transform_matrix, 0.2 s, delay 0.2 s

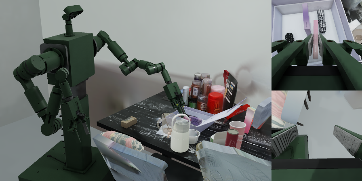R 320 -441 101, 31 -1 -95, -2 -100 0, 85. L 724 116 58, 52 -29 -81, -49 -87 0, 12. Camera 1033 -1614 854, -32 88 -34, 94 34 0
right matrix: 0.950 -0.019 0.311 0.320 -0.016 -1.000 -0.010 -0.441 0.311 0.005 -0.950 0.101; gripper: 0.085
left matrix: 0.702 -0.490 0.516 0.724 -0.398 -0.871 -0.286 0.116 0.590 -0.005 -0.807 0.058; gripper: 0.012

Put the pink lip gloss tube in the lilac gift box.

left matrix: 0.702 -0.492 0.515 0.724 -0.400 -0.870 -0.287 0.116 0.589 -0.005 -0.808 0.034; gripper: 0.007
